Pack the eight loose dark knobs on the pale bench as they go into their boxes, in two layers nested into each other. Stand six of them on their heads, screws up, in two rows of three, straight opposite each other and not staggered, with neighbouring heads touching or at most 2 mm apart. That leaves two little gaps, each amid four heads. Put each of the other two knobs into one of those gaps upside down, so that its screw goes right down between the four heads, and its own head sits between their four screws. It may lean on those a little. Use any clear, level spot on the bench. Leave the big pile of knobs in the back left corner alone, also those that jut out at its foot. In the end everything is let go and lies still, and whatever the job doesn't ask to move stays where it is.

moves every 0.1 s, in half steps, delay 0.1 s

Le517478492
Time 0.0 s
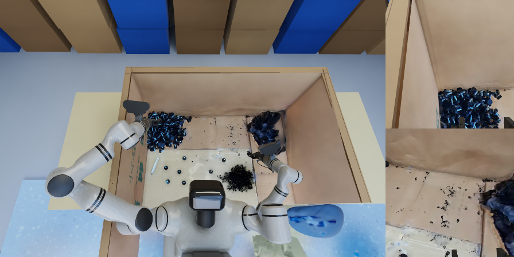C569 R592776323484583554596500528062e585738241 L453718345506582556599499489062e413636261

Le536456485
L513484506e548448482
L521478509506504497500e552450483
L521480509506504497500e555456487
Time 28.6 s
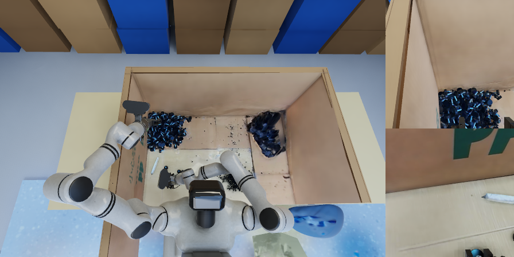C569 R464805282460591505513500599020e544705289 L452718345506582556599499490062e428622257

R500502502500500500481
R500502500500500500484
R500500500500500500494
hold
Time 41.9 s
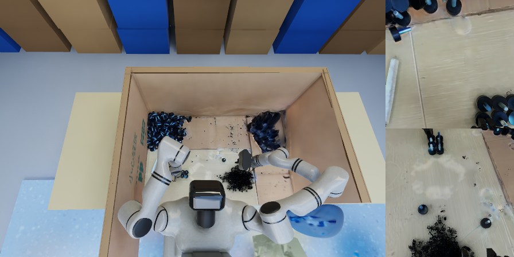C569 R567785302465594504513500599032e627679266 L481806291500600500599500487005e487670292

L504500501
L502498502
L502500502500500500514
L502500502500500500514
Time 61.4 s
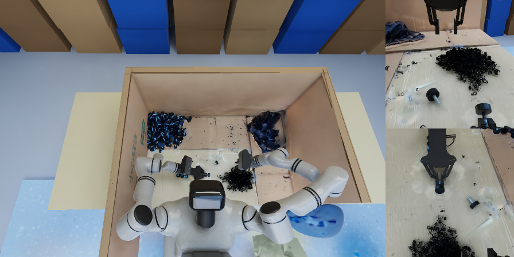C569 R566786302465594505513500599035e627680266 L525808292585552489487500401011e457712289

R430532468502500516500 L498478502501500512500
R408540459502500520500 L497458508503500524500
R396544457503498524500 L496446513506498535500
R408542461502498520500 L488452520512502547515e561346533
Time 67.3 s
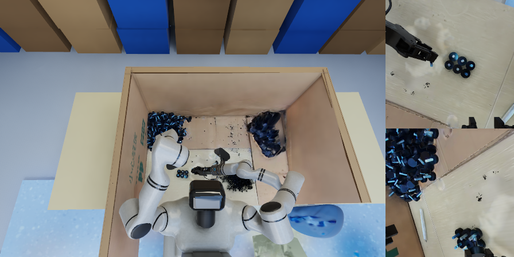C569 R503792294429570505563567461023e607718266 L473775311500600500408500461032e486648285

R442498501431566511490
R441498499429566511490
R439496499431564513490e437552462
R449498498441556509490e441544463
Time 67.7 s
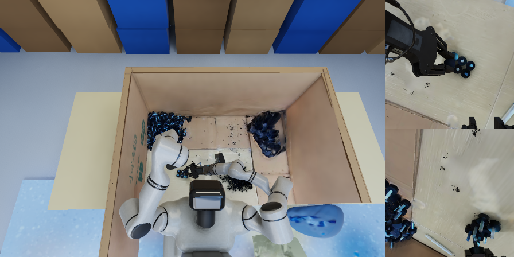C569 R492792295427568506524534409023e598728262 L473775311500600500408500461032e486648285

R455498496449546508490
R470498500467530506490
R482498500480518504490
R492500501492508501490
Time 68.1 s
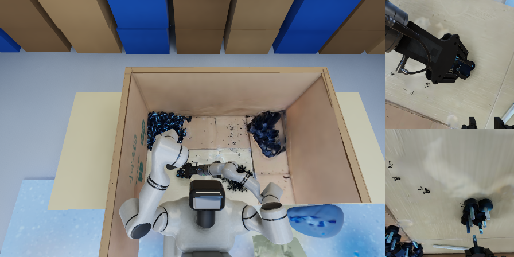C569 R484792295425566507493502400023e589734257 L473775311500600500408500461032e486648285

Re505496509
Re507494511
hold
hold
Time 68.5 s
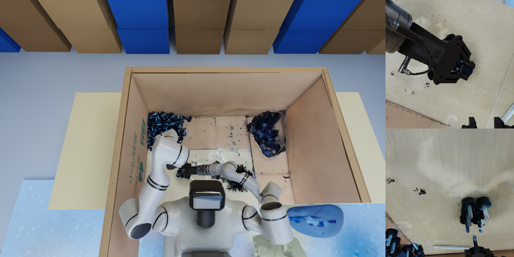C569 R483792295425566507491500400023e589734258 L473775311500600500408500461032e486648285

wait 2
R501508496
R501516490
R501528492
R498534498e503496508
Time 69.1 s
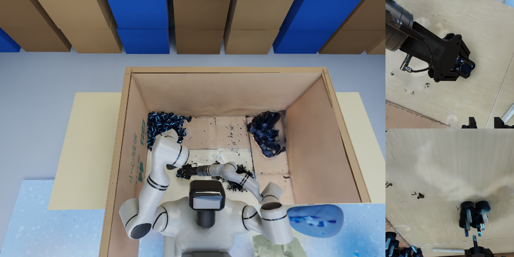C569 R484794294425566507492501400023e589734257 L473775311500600500408500461032e486648285

R498526498e506494515
R500514502
R500506502
R500504500
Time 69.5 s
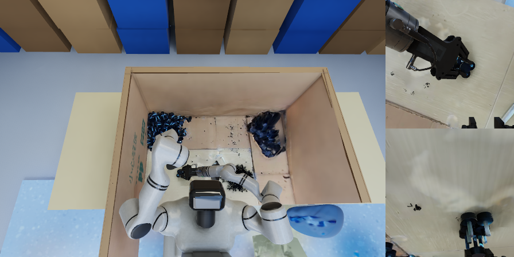C569 R484799294425566507491500400023e589733259 L473775311500600500408500461032e486648285

hold
Re505494509
Re505494509
hold
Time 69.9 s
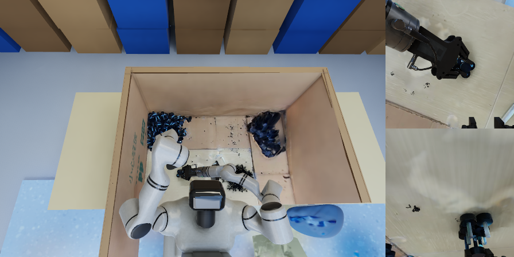C569 R484799294425566507491500400023e589733259 L473775311500600500408500461032e486648285

hold
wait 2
R500502500
R500504500
R500506500
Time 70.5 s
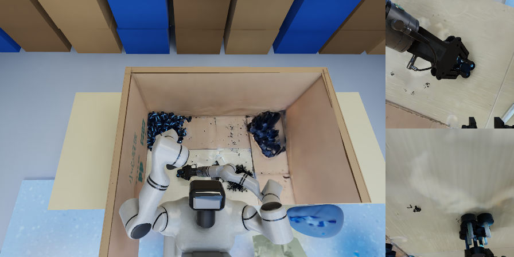C569 R484800294425566507491500400023e590732260 L473775311500600500408500461032e486648285

R500504500
R498504498e506492515
R496504499e506490517
R502506504
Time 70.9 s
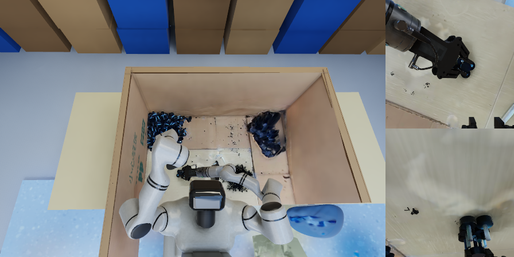C569 R483801294425566507491500400023e590732261 L473775311500600500408500461032e486648285

R502506502
hold
hold
hold
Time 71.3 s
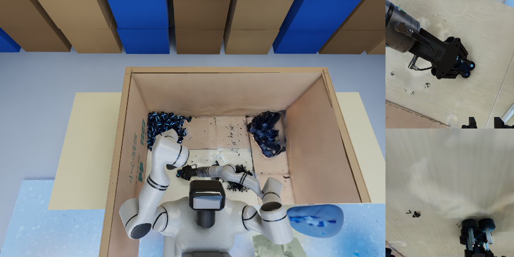C569 R484801294425566507491500400023e590731262 L473775311500600500408500461032e486648285

hold
R498500500
hold
R496498500
R496498499
R498498500500500502514
R498498500500500502513e506490515
R500500500498500500510e506490517
R502498504
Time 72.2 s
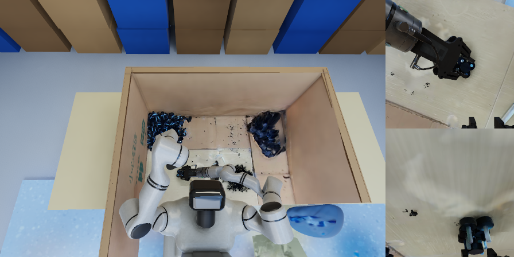C569 R483801294425565507491500400033e590731263 L473775311500600500408500461032e486648285

R502496500
R500492498
R500488500
R500484500
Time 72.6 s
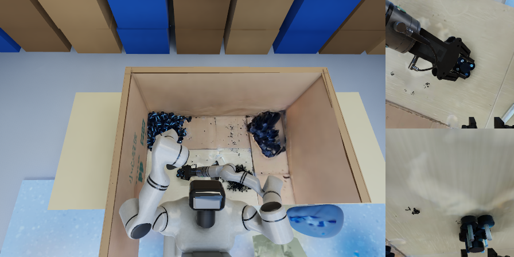C569 R483800294425566506491500400034e591730264 L473775311500600500408500461032e486648285

R519486506501496496500
R535490510503492494500e526470533
R571496523504484487500e538454546
R596498530504476481500
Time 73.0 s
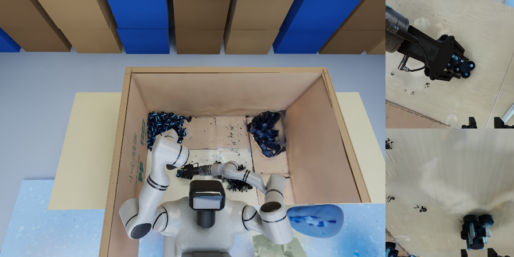C569 R489798295427568504496502400034e595726267 L473775311500600500408500461032e486648285

R624500543503472477500
R636500543503466477500
R639498547500466480500
R630496544498468482500e501460538
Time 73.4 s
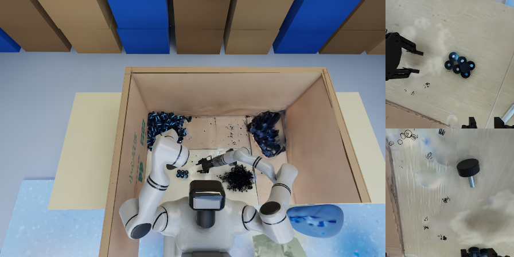C569 R514799302439578490521504402034e601716276 L473775311500600500408500461032e486648285

R603498538498476486500e490474531
R578504527499480490500
R541510519499488494500
R514512514500496496500
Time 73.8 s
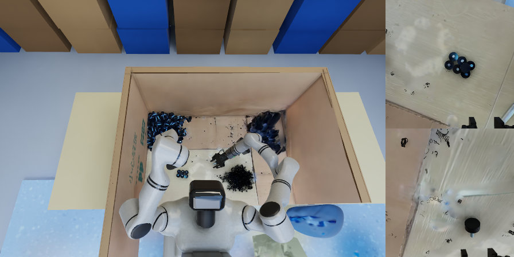C569 R535800308449583479539500408034e600711282 L473775311500600500408500461032e486648285

R497506506
R497500506
R497498506
R497496508
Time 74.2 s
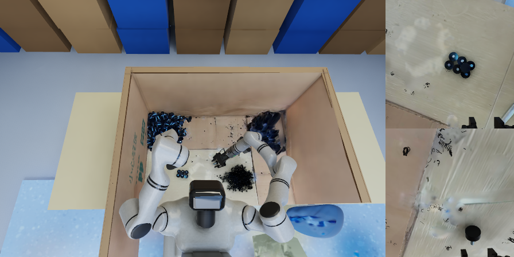C569 R537802308450584477540499408034e598711283 L473775311500600500408500461032e486648285

R497496508
R497498508
R501498508
R500498504
hold
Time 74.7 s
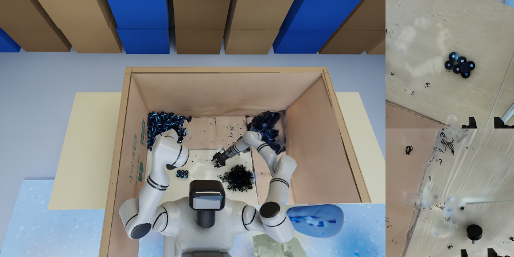C569 R536801309450584478540499408034e598710284 L473775311500600500408500461032e486648285

hold
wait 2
R509504505502498500500
R519508510
R530522514500496500500
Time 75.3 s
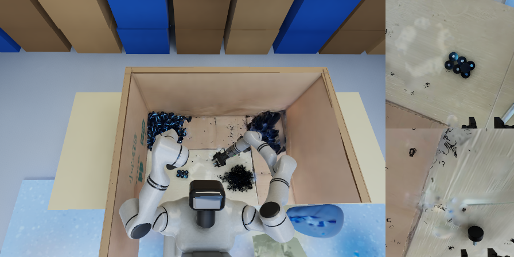C569 R538802310451584478541500409034e597710284 L473775311500600500408500461032e486648285

R532532514498494502500
R513526504
R496516499
R492508497
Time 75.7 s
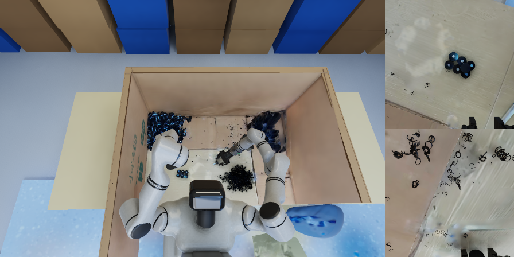C569 R543807313451584477543500410034e591711287 L473775311500600500408500461032e486648285

R496506497
R496502497
R498502498
hold
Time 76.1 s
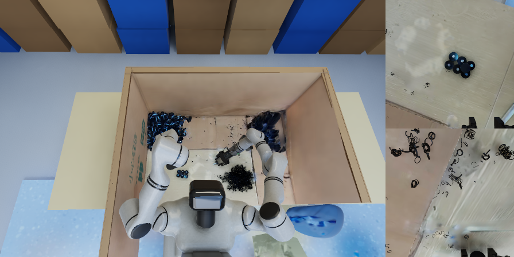C569 R543808312451584477543500410034e589712287 L473775311500600500408500461032e486648285

hold
R496500499500500500466
R498502498500500500466
R502502498500500500478
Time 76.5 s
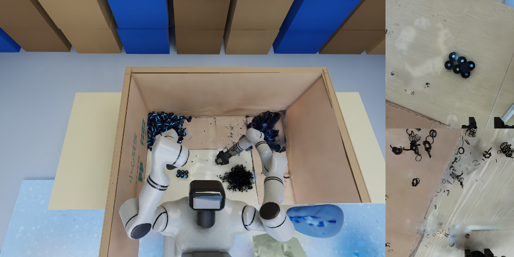C569 R542808313451584477543500410023e589712287 L473775311500600500408500461032e486648285

R502502498500500498478
R500502498500500498478
hold
hold
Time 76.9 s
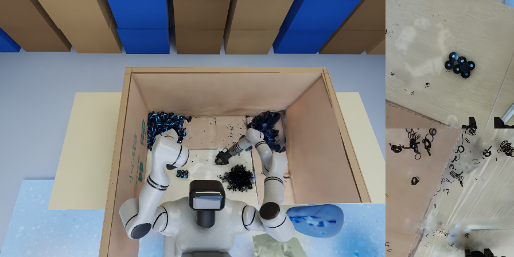C569 R542808312451584476543500410023e590712287 L473775311500600500408500461032e486648285

hold
R502490500
R502478500
R502450502502498502490
R500428500502496504490
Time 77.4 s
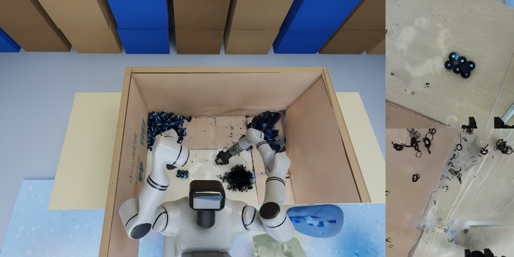C569 R542805312451584477544500410023e593710286 L473775311500600500408500461032e486648285

R498434496513484508490
R489446493524472515490
R478472483537456524490
R471490479550442528490
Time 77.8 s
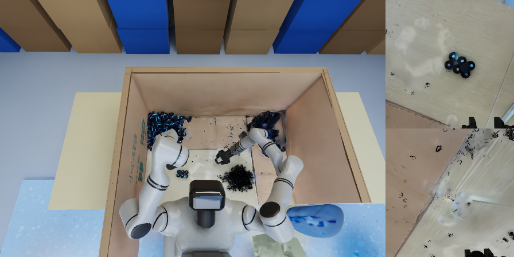C569 R540793310448583479558517420023e603707282 L473775311500600500408500461032e486648285

R466498470558436531490
R462496472564434532490
R462498470566436530490
R458498469568436528490e508546433
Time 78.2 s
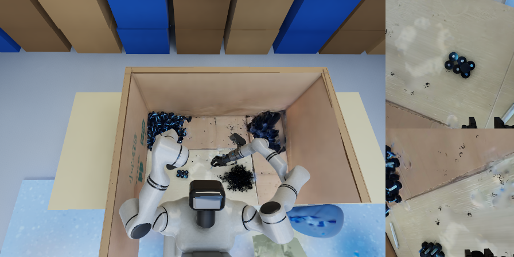C569 R533792305438577488577558475023e609713272 L473775311500600500408500461032e486648285

R456498467572438525490e501548427
R455498465574440525490
R456496467575442523490
R456496469577444521490
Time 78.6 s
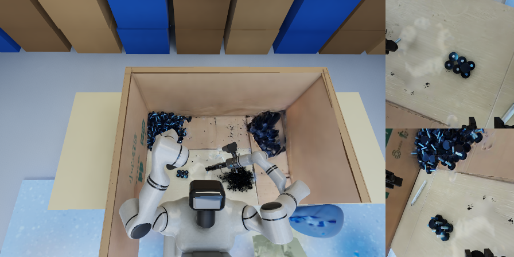C569 R524792299428570497560564548023e610721258 L473775311500600500408500461032e486648285

R456496467577446519490
R456496469579450518490
R461496475568460514490e472530439
R467494476554470511490
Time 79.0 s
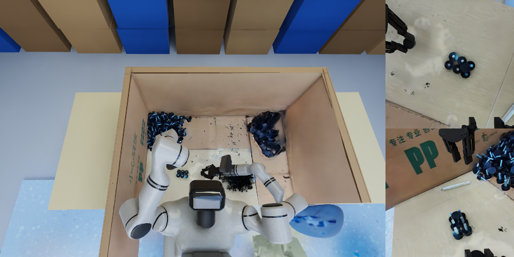C569 R516792293420560504523524594023e608726245 L473775311500600500408500461032e486648285

R476494485537480507490
R485496492521490505490
R490494497511494505490
R494494499
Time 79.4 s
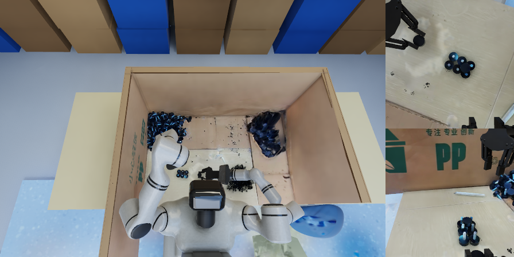C569 R512792290417555508509500600023e604729239 L473775311500600500408500461032e486648285

R496496500
R498496502
R498496500
R498496500
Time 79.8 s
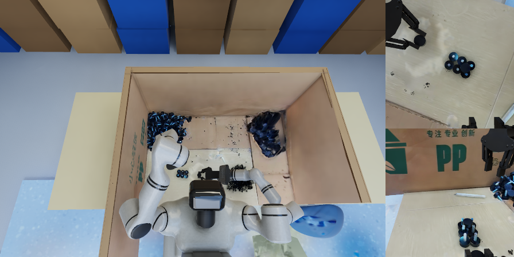C569 R512792290416554507509500600023e604730239 L473775311500600500408500461032e486648285

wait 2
R486498502
R472498505
R441498509
R417500512
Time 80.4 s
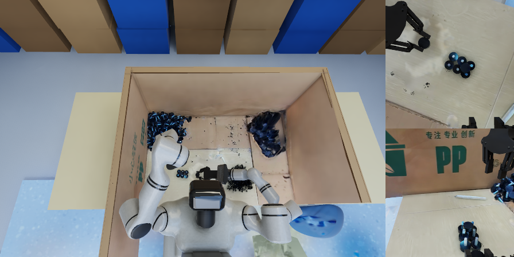C569 R508792291416554507509501600023e602731240 L473775311500600500408500461032e486648285

R411496513
R419498514
R447510509
R470520504
